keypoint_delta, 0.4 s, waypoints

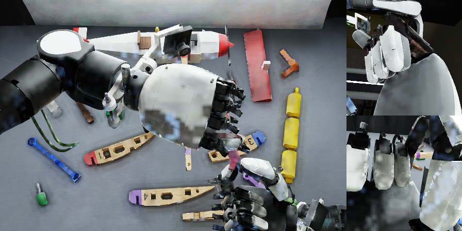R 100 558 185, -39 -53 76, 91 -34 23, 5, tips 39 86 66, 40 57 71, 25 72 4, 40 72 -9, 54 69 -26. L 71 497 212, 40 84 -36, 69 -54 -48, 30, tips 30 -95 69, 31 -43 70, 17 -69 6, 31 -69 -8, 46 -70 -20. Camera 745, 0 90 44, 100 0 0

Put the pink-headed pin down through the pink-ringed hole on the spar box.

R499500499506500502497503500t500500500 L517530487495506504498499497i500501500
